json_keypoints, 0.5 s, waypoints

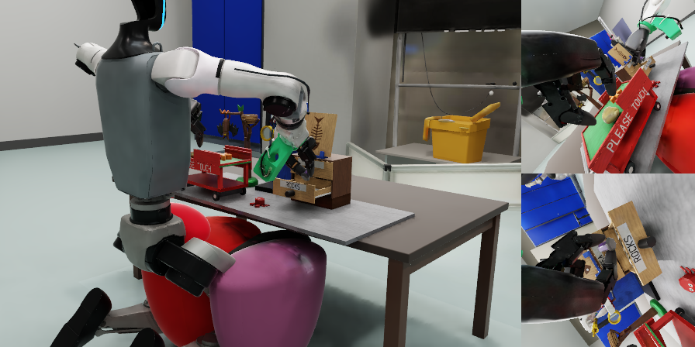R 366 -134 105, 65 -31 -69, 19 95 -25, 17, tips 5 74 131, 3 101 124, -42 41 60. L 245 192 158, 49 7 -87, -15 99 0, 51, tips 1 -54 132, -3 -115 128, -42 -40 59. Camera -521 -933 352, 66 72 -20, 74 -67 0
{"right": {"points": [288.3, -96.4, 188.6, 362.6, -151.6, 110.0, 369.7, -116.1, 100.6], "thumb": [5.2, 73.9, 130.6], "index": [2.6, 101.0, 124.3], "middle": [-42.2, 41.3, 59.7]}, "left": {"points": [185.5, 183.7, 262.1, 239.6, 227.6, 158.1, 250.0, 157.4, 158.1], "thumb": [0.7, -54.1, 132.1], "index": [-2.8, -115.2, 127.8], "middle": [-42.3, -40.4, 59.0]}}

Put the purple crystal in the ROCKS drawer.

{"right": {"points": [290.5, -99.7, 174.8, 365.3, -148.5, 94.1, 369.2, -129.6, 88.7], "index": [2.5, 101.3, 124.4]}, "left": {"points": [184.4, 184.0, 261.3, 238.2, 230.5, 157.2, 249.4, 154.2, 157.5], "thumb": [1.1, -55.6, 132.0], "index": [-2.5, -114.3, 127.7]}}
